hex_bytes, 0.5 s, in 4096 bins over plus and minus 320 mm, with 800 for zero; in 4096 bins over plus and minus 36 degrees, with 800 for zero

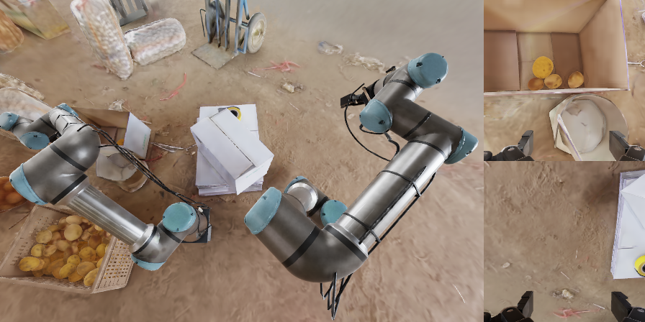R 419 583 533, 0 88 47, -100 -1 1, 87. L -907 917 580, 18 96 23, 98 -14 -16, 86. Camera 1299, -1 89 45, 100 2 0

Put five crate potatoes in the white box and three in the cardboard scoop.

80080080080080080000F7F18047EF80080080003C
